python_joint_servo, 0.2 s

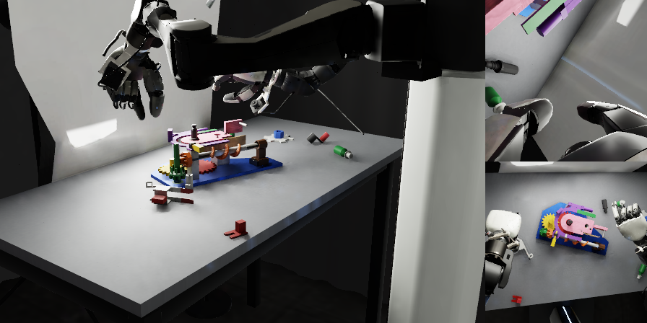R joints -35 -70 80 -10 57 -88, 575 -91 185, 72 30 -62, 39 57 72, 25, tips -12 -98 80, -12 -46 85, -23 -74 14, -41 -74 7, -58 -73 -5. L joints -11 -47 64 21 57 41, 441 280 208, -29 -27 -92, 95 2 -31, 29, tips 13 -99 78, 13 -45 78, 18 -72 14, 35 -73 4, 53 -71 -3. Camera -527 1046 492, 64 -71 -31, -74 -67 0
right.servo_j([-0.608, -1.224, 1.389, -0.173, 0.993, -1.532])
right.gripper.move(0.025)
right.move_thumb(-0.012, -0.098, 0.080)
right.move_index(-0.012, -0.046, 0.085)
right.move_middle(-0.023, -0.074, 0.014)
right.move_ring(-0.041, -0.074, 0.007)
right.move_little(-0.058, -0.073, -0.005)
left.servo_j([-0.192, -0.815, 1.113, 0.372, 0.994, 0.719])
left.gripper.move(0.029)
left.move_thumb(0.013, -0.099, 0.078)
left.move_index(0.013, -0.045, 0.078)
left.move_middle(0.018, -0.072, 0.014)
left.move_ring(0.035, -0.073, 0.004)
left.move_little(0.053, -0.071, -0.003)

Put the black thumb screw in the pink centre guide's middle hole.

right.servo_j([-0.583, -1.240, 1.523, -0.417, 0.969, -1.402])
right.gripper.move(0.033)
right.move_thumb(-0.012, -0.097, 0.079)
right.move_index(-0.012, -0.047, 0.085)
left.gripper.move(0.035)
